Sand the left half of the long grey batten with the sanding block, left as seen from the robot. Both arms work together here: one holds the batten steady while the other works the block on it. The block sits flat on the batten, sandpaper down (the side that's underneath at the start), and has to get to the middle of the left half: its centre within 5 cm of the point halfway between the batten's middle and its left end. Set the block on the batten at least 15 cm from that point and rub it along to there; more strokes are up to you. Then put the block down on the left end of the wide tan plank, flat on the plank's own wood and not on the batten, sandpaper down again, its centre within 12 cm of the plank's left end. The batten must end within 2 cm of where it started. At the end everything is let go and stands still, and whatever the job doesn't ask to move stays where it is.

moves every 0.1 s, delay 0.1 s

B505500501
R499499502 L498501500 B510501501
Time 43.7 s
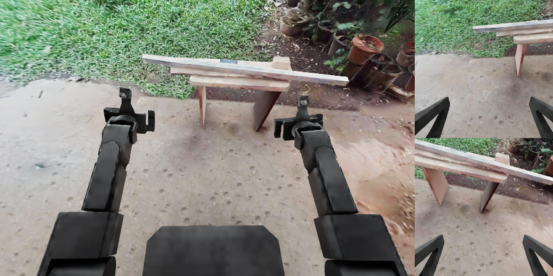C560 R572636347507556582599483503099e580608232 L435629348489551585599515504100e431608231

R499499502 L498501500 B515501502
R499499502 L498502500 B519501502
R499499502 L498502500 B520501502
R498499502 L498502500 B520501502
B520502502
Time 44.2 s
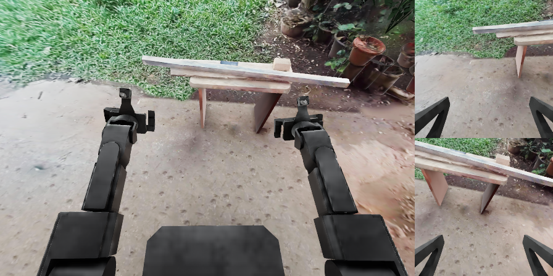C560 R572636347507556582599483503099e580608231 L435629348489551585599515504100e431608230

B520502502
B520502502
B521502502
B521502502
B521502502
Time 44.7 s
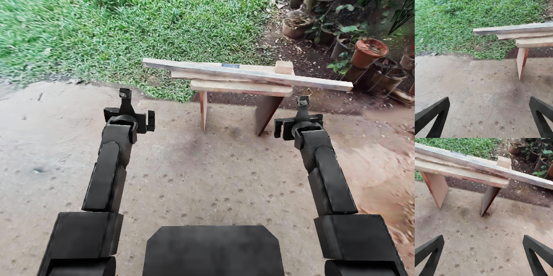C560 R572636347507556582599483503099e580608231 L435629348489551585599515504100e431608230

B521502502
B520502502
B520502503
B520502503
B520502502
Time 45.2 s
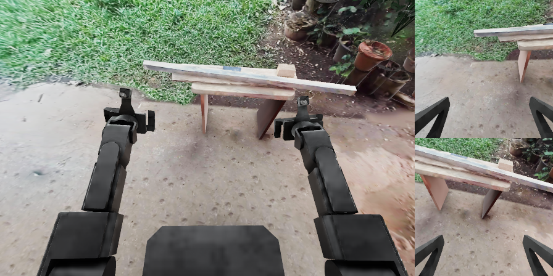C560 R572636347507556582599483503099e580608231 L435629348489551585599515504100e431608230

B520502502
B520501502
B521501502
B521501502
B521502502
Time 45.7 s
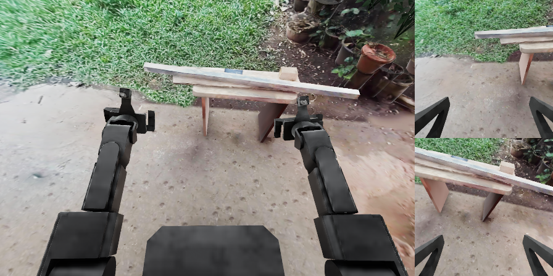C560 R572636347507556582599483503099e580608231 L435629348489551585599515504100e431608230

B521502502
B520502503
B520502503
B520502502
B520502502
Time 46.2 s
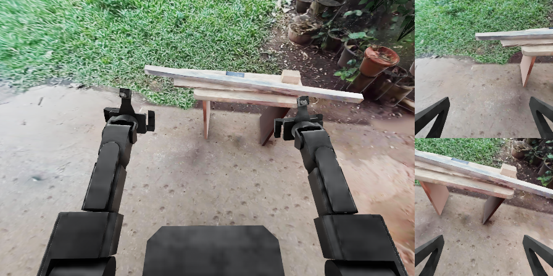C560 R572636347507556582599483503099e580608231 L435629348489551585599515504100e431608230

B521502502
B521502502
B521502503
B520502503
B520502502
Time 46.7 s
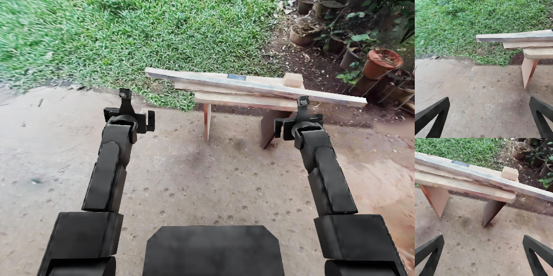C560 R572636347507556582599483503099e580608231 L435629348489551585599515504100e431608230

B520502502
B520501502
B520501502
B521501502
B521502502
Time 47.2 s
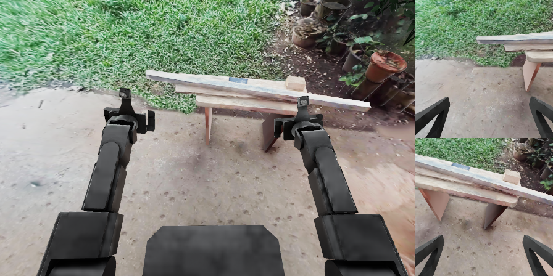C560 R572636347507556582599483503099e580608231 L435629348489551585599515504100e431608230

B521502502
B521502502
B520502503
B520502503
B520502502
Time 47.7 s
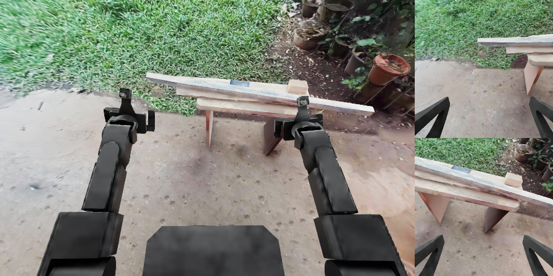C560 R572636347507556582599483503099e580608231 L435629348489551585599515504100e431608230

B520502502
B520502502
B521502502
B521502502
B521502502
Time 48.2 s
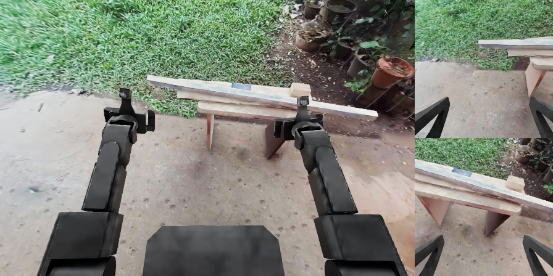C560 R572636347507556582599483503099e580608231 L435629348489551585599515504100e431608230

B521502503
B520502503
B520501502
B520501502
B520501502
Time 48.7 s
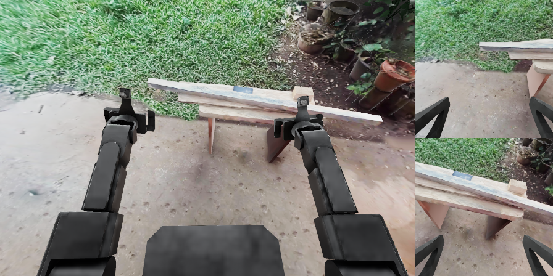C560 R572636347507556582599483503099e580608231 L435629348489551585599515504100e431608230

B520502502
B521502503
B521502503
B521502502
B521502502
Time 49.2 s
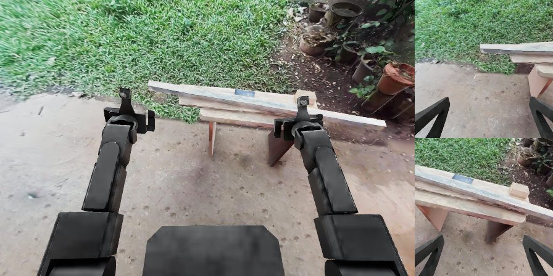C560 R572636347507556582599483503099e580608231 L435629348489551585599515504100e431608230

B520502502
B520502502
B520502502
B520502502
B521502502
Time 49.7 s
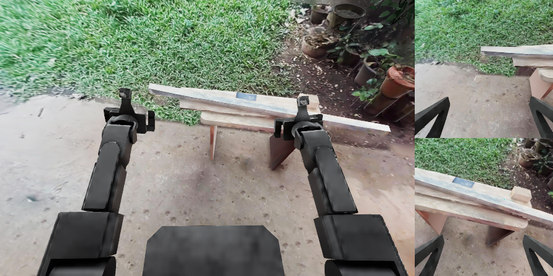C560 R572636347507556582599483503099e580608231 L435629348489551585599515504100e431608230

B521502503
B521501503
B521501502
B520501502
B520502502
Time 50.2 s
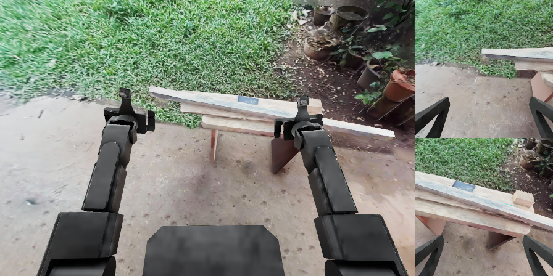C560 R572636347507556582599483503099e580608231 L435629348489551585599515504100e431608230

B520502502
B520502502
B520502502
B521502503
B521502503
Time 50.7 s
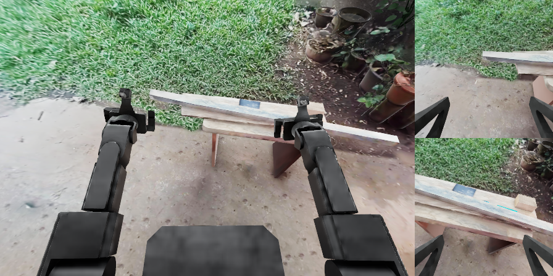C560 R572636347507556582599483503099e580608231 L435629348489551585599515504100e431608230

B521502502
B521502502
B520502502
B520502502
B520501502
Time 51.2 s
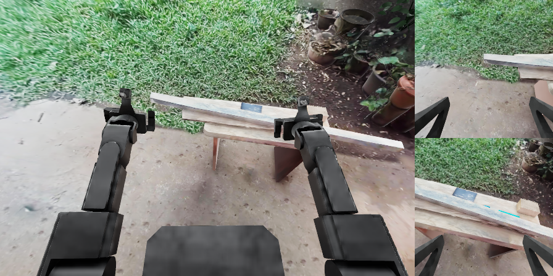C560 R572636347507556582599483503099e580608231 L435629348489551585599515504100e431608230

B520501502
B520501503
B521502503
B521502502
B521502502
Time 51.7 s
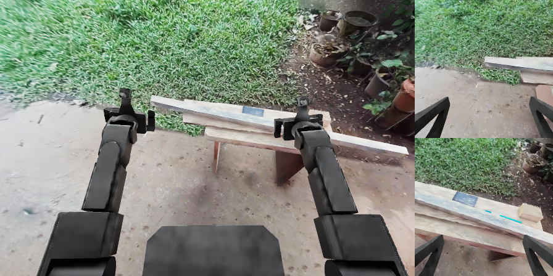C560 R572636347507556582599483503099e580608231 L435629348489551585599515504100e431608230

B521502502
B520502502
B520502502
B520502502
B520502503
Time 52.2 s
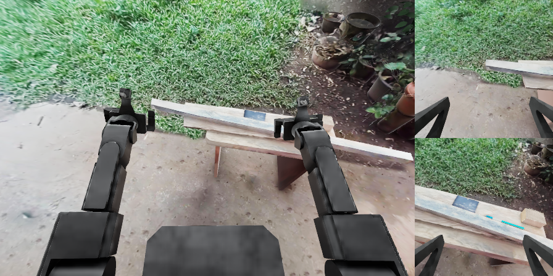C560 R572636347507556582599483503099e580608231 L435629348489551585599515504100e431608230

B521502502
B521501502
B521501502
B521501503
B520502503
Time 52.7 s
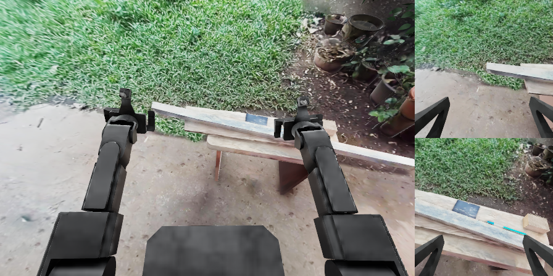C560 R572636347507556582599483503099e580608231 L435629348489551585599515504100e431608230

B520502502
B520502502
B520502502
B521502502
B521502502
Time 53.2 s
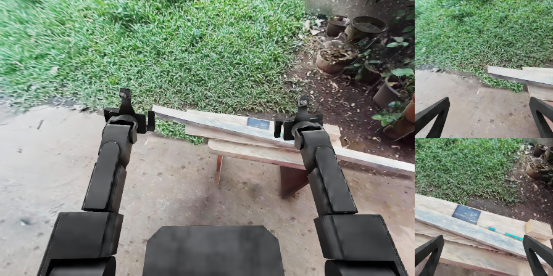C560 R572636347507556582599483503099e580608231 L435629348489551585599515504100e431608230

B521502502
B521502503
B520501503
B520501502
B520501502
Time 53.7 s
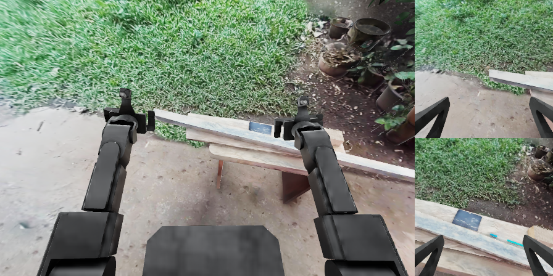C560 R572636347507556582599483503099e580608231 L435629348489551585599515504100e431608230

B520502502
B521502502
B521502502
B521502502
B521502502
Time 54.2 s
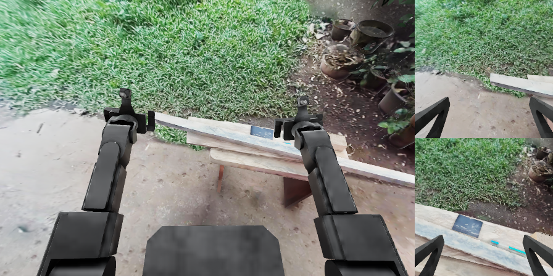C560 R572636347507556582599483503099e580608231 L435629348489551585599515504100e431608230

B520502503
B520502503
B520502502
B520501502
B521501502
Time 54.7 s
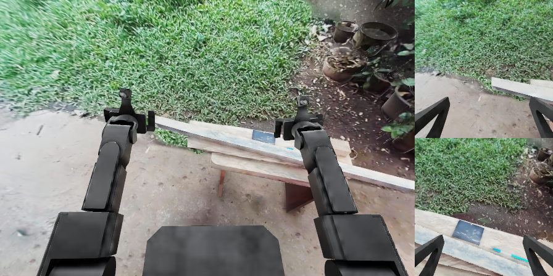C560 R572636347507556582599483503099e580608231 L435629348489551585599515504100e431608230

B521501502
B521502502
B521502503
B520502503
B520502502
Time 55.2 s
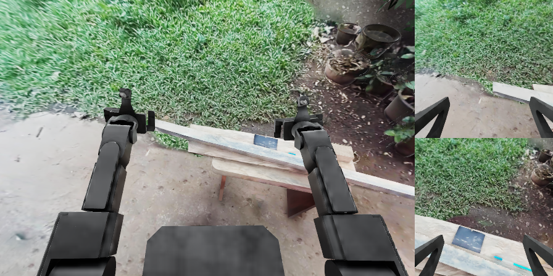C560 R572636347507556582599483503099e580608231 L435629348489551585599515504100e431608230

B520502502
B520502502
B521502502
B521502502
B521501502
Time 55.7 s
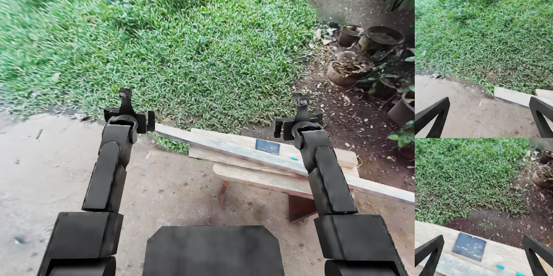C560 R572636347507556582599483503099e580608231 L435629348489551585599515504100e431608230

B521501502
B520501503
B520502503
B520502503
B520502502
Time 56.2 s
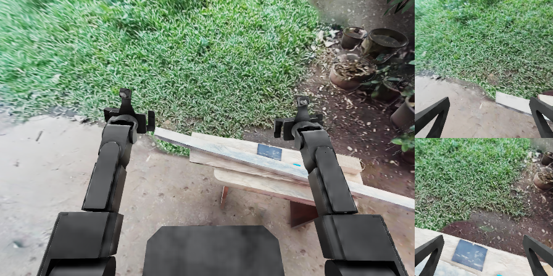C560 R572636347507556582599483503099e580608231 L435629348489551585599515504100e431608230

B521502502
B521502502
B521502502
B521502502
B520501502
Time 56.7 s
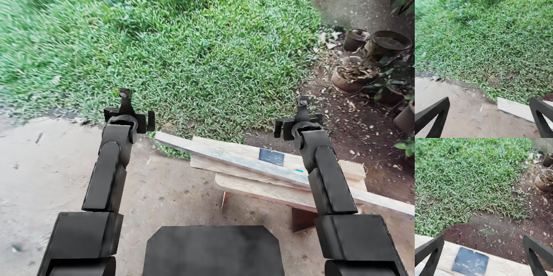C560 R572636347507556582599483503099e580608231 L435629348489551585599515504100e431608230

B520501502
B520501502
B520502502
B521502502
B516502502
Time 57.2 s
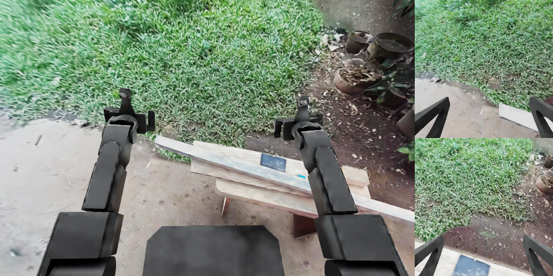C560 R572636347507556582599483503099e580608230 L435629348489551585599515504100e431608229

B511501501
B506501501
hold
hold
hold
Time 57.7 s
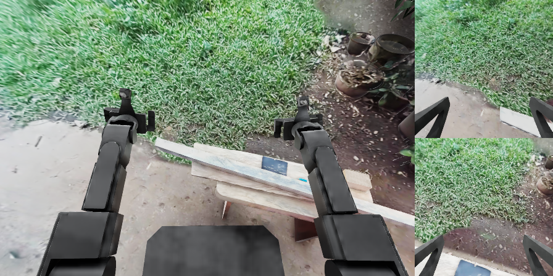C560 R572636347507556582599483503099e582608231 L435629348489551585599515504100e430608230

R505502498498498499500 L500503500499503501500
R509505495496497498500 L501506500498506502500
R519507492493495496500 L499512500496511503500
R526509490491492495500 L496517500494514505500
R532510489491492493500 L490519501494515508500
R534514487489492493500 L493516504494516507500
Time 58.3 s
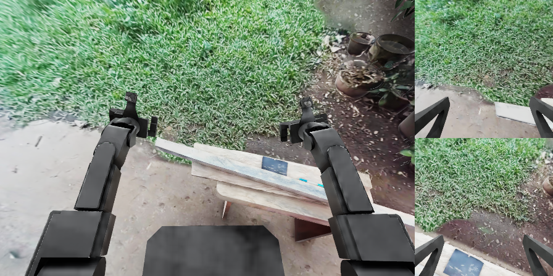C560 R579638344502565576596478517099e590604231 L439634347505556583597518483100e424605231

R531516486488491494500 L495516504494517507500
R533515487488491493500 L493516504494516507500
R532515487488491493500 L492518502493516507495
R532514488488491493500 L492518503494516507495
R532512490489491494500 L491519503494515507500
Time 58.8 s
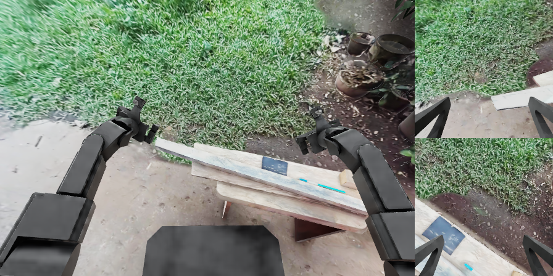C560 R592647337497580560588474540099e606596232 L443642348525565572584522451095e413599239

R533511490489491493500 L490519502493515507500
R534513489488492493500 L490519502493516507500
R532513489488492494500 L488519503494516508500
R532512489488492494500 L487519503493515507500
R534512489489491493500 L488520501493515507500
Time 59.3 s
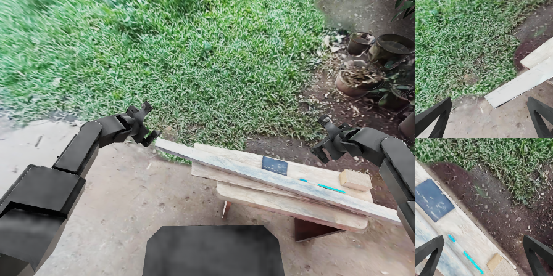C560 R606653330497591542576475560099e616587237 L446650348541573555563521425095e408591253

R534512489489491493495 L487520502493515508494
R535513488488492492495 L486520501493515508494
R535513488488492493500 L485518502493514508500
R534512488488492493500 L487519501493514508500
R537511488488492492500 L491520501493514507500
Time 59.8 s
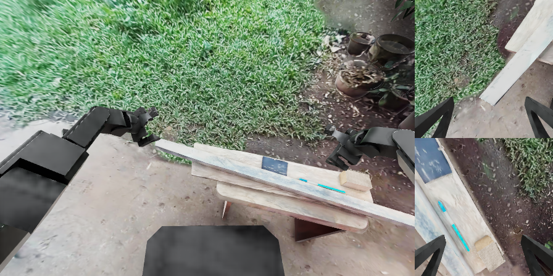C560 R618659325500597525562480576094e622579245 L445658348546581536538519409088e409582269

R535512487488492493500 L498520500492515506500
R535512487488492493500 L500519500492516506500
R535512486488492493500 L497519501492515507500
R535496486488493493500 L492505500492514508495
R524494490493497495500 L489503497494508507495
